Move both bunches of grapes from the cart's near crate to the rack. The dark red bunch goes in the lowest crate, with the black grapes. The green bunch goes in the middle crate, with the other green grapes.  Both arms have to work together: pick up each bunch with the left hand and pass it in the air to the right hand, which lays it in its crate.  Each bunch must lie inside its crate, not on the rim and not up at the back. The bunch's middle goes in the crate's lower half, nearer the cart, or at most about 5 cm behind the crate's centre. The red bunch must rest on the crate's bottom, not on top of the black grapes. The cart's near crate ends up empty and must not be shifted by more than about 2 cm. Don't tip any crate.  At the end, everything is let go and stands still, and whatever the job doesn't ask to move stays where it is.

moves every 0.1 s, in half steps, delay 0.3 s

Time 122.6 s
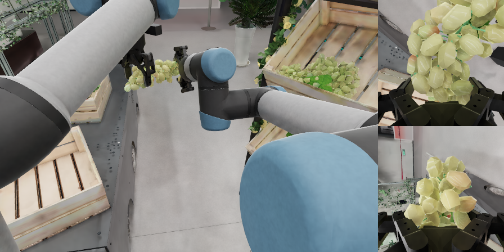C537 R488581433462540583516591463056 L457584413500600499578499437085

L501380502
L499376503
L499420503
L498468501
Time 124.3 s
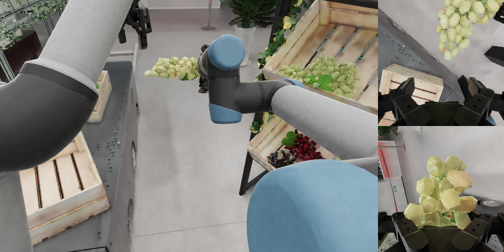C537 R513583432491554584490583445055 L457556414500600499578499437085

R690482385489594506490
R681474364492594501490
R667466352496590495490
R648458345501586489490
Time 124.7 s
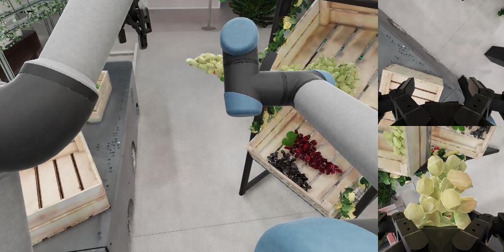C537 R547582418531565569453574451055 L457556414501600499578499437085

R629452345503578484490
R607450350507570481490
R588450362507560481490
R568452379508550480490
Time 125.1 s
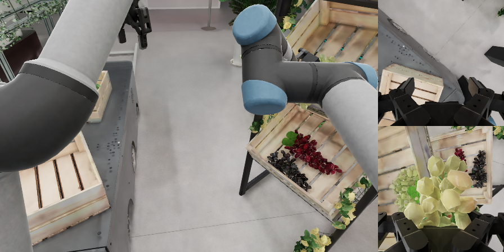C537 R577575391565564540437575482055 L457556414501600499578499437085

R550460400505540484490
R533468426506530486490
R519482456503518491490
R509492482501508496490
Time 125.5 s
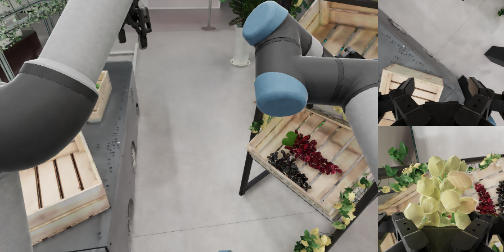C537 R593566367583554514444583508054 L457556414501600499578499437085

R503500495
hold
hold
hold
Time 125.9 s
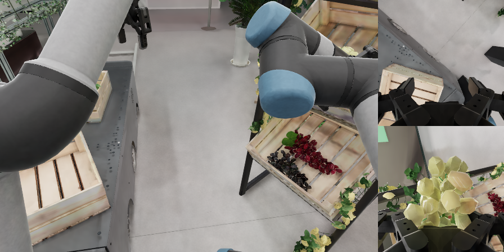C537 R596563359587549506450585516054 L457556414501600499578499437085

hold
R507498515
R518490555496498501490
R538480612495494504490
R559478666494490506490
R584486702492488507490
